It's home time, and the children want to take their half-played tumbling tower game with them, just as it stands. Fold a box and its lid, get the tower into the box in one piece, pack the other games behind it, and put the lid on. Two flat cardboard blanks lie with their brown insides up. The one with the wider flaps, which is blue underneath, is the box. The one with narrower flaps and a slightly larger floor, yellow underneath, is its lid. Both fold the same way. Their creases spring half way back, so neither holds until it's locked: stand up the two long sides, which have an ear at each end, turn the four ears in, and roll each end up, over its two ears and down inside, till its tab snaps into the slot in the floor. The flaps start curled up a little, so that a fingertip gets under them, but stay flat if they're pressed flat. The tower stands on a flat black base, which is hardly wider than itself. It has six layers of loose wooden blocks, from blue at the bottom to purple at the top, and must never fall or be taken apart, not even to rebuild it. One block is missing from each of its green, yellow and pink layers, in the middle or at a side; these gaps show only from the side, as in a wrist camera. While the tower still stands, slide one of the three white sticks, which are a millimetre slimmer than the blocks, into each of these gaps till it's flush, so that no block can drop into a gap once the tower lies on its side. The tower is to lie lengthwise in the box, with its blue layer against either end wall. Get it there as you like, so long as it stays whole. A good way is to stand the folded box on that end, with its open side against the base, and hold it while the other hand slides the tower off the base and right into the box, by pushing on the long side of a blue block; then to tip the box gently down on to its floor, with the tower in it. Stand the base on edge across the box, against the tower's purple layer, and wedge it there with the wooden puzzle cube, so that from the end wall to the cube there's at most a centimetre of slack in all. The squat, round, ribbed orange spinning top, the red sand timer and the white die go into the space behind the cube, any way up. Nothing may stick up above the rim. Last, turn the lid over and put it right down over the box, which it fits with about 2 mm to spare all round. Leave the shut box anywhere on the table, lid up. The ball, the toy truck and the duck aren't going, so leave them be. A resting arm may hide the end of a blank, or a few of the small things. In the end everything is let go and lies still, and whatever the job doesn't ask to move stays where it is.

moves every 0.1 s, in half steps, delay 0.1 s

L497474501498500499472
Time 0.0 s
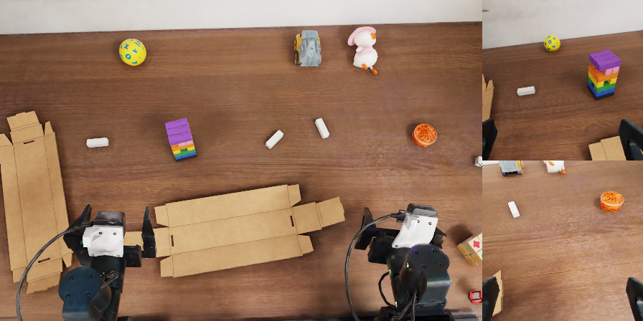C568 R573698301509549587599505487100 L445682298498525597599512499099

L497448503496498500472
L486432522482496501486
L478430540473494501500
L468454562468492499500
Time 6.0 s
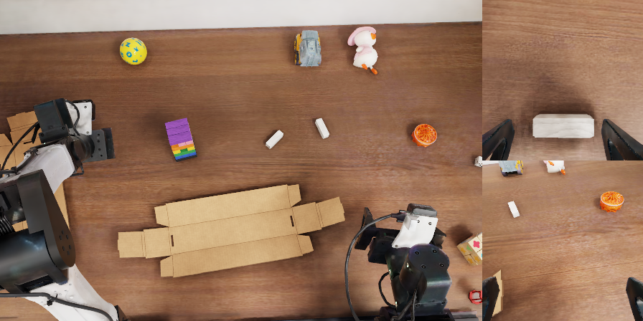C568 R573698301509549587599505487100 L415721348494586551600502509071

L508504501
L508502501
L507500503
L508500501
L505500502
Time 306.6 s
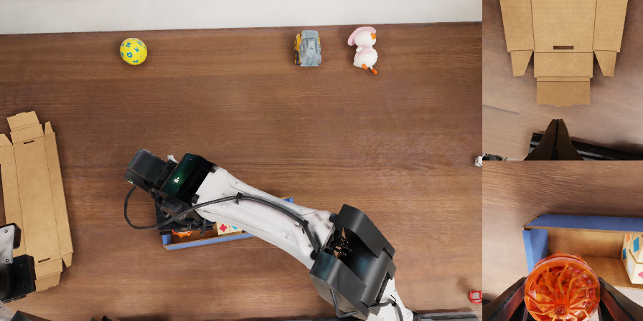C568 R471704294483598495597517514052 L398704268495599510596502528000

R500508500
R500514500
R501512498
R502514496
R501518498
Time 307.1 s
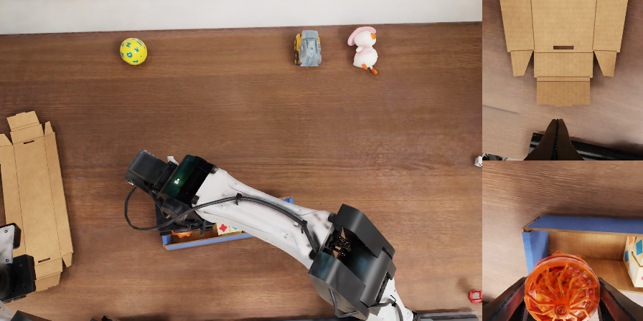C568 R470705295482598496597518514052 L398704268495599510596502528000

R503522497
R503522497
R503518497
R503512499
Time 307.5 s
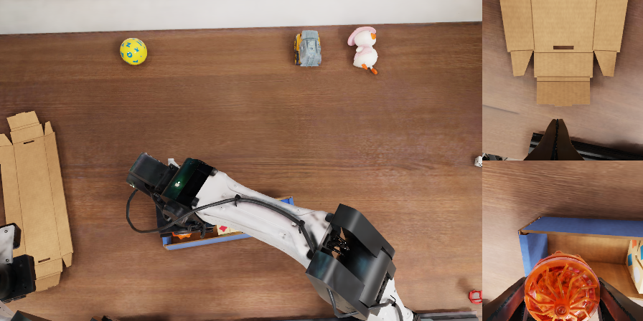C568 R470707294482598496597518514052 L398704268495599510596502528000

R503510499
R503508499
R503508499
R503510499
R501508498
R500508500
R500506500
R500506500
R500506500
R500506500
R500506500
R500506500
R500506500
R500506500
R500504500
hold
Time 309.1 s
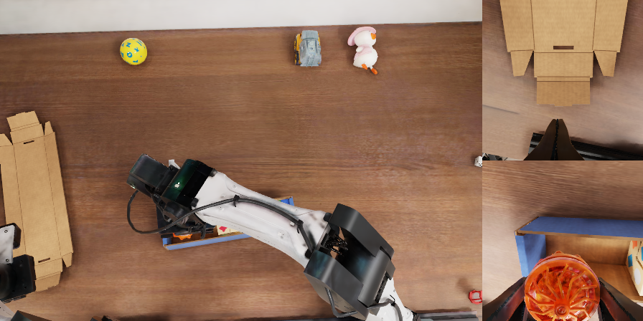C568 R470708294483598496597518514052 L398704268495599510596502528000

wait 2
R500502500
R500506500
R500508500
R500512500
R501514498
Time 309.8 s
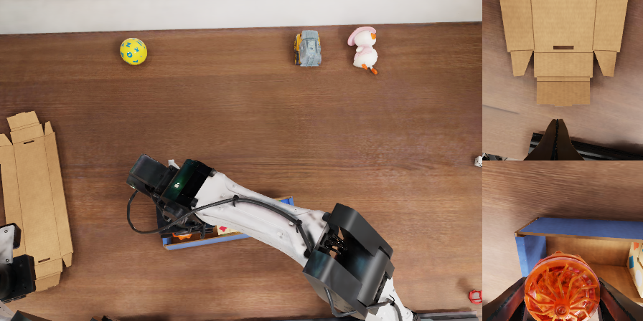C568 R470708294482598496597518514052 L398704268495599510596502528000

R503518497
R505518498
R505518498
R505522498
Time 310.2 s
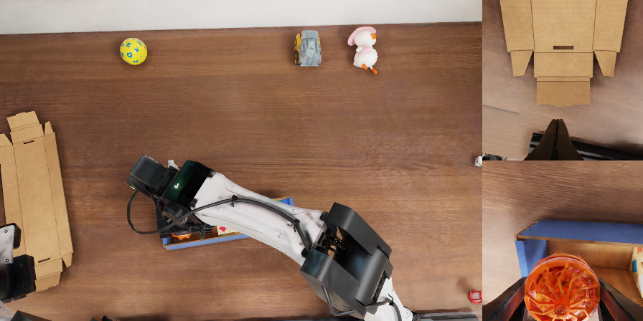C568 R470710295482598496597518514052 L398704268495599510596502528000

R505524498
R506524496
R506524496
R506524496
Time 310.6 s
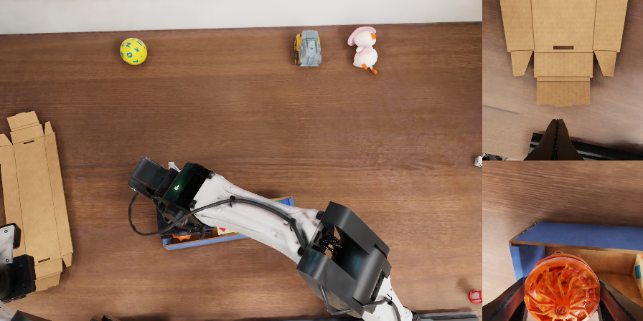C568 R469712295482598496597518514052 L398704268495599510596502528000

R506524496
R506524496
R506524496
R506522496
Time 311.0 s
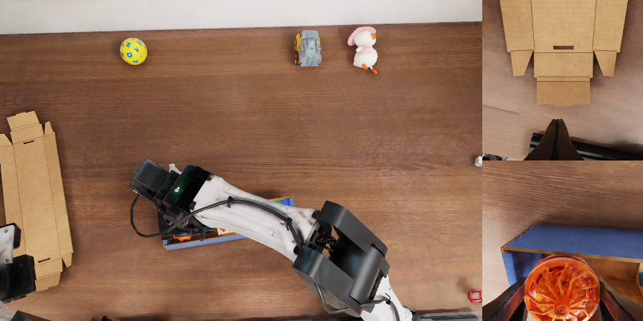C568 R469715295482598496597518514052 L398704268495599510596502528000

R508524497
R506524496
R506524496
R506524496
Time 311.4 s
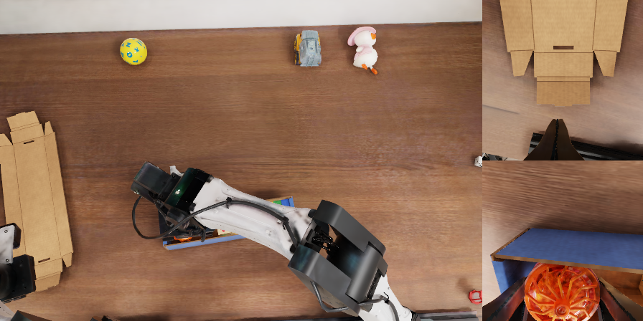C568 R469717295482598496597518514052 L398704268495599510596502528000

R508524497
R508522497
R508524497
R505524498
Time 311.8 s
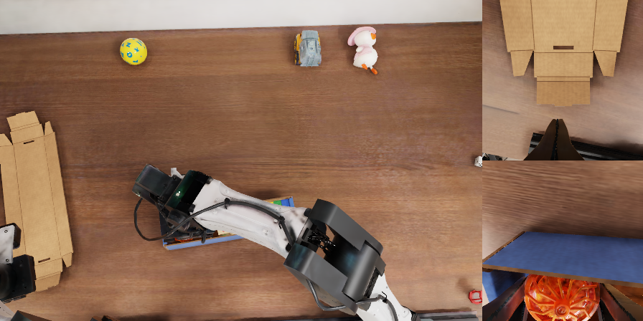C568 R469720294482598496597518514052 L398704268495599510596502528000

R508524497
R508518497
R508512497
R507508499
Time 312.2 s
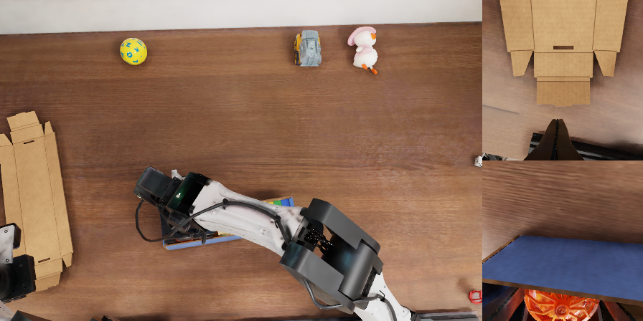C568 R469722294482598496597518514052 L398704268495599510596502528000

R507508499
R507508499
R505508498
R500500500
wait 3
R499500502500500500514
R497500501502500501506
hold
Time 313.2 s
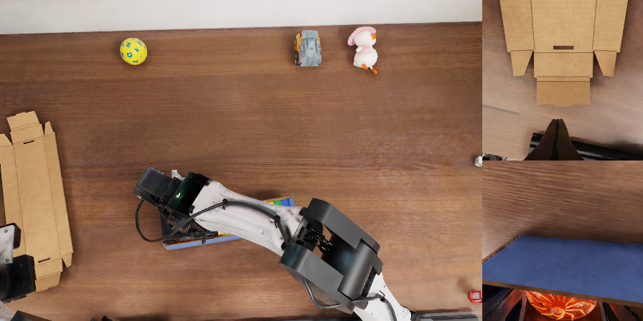C568 R470723294483598496597518514058 L398704268495599510596502528000

R497494501
R497472501
R497452501
R495424502
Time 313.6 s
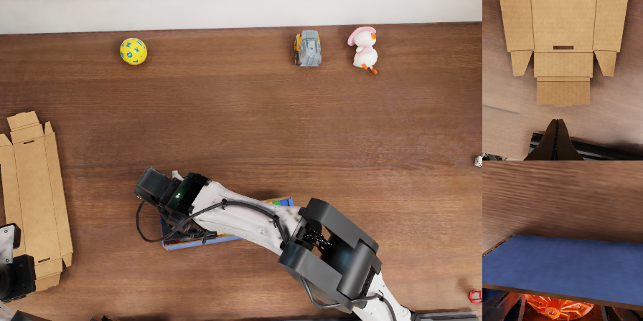C568 R471723294485599495598516514058 L398704268495599510596502528000

R486400507505500509500
R483412508506500511500
R480428511507500514500
R485448509508500512500
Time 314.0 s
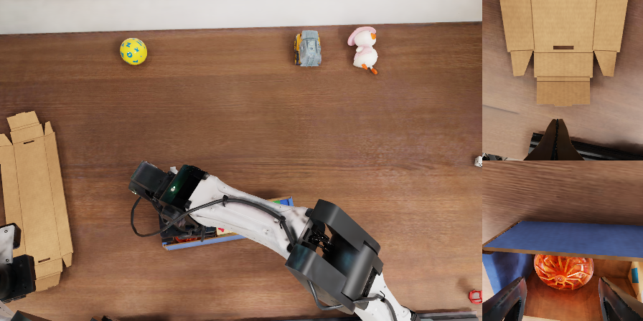C568 R471716293487599493598514514058 L398704268495599510596502528000

R491458505506500511500
R491460505504500511500
R492460503505500509500
R492466503505500509500
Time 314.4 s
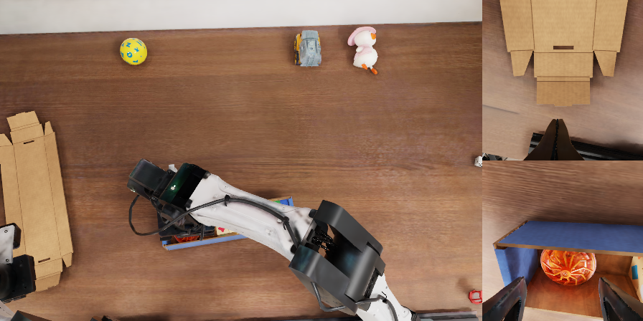C568 R470714294485599494598515514058 L398704268495599510596502528000

R494476504504500506500
R497490501
hold
hold
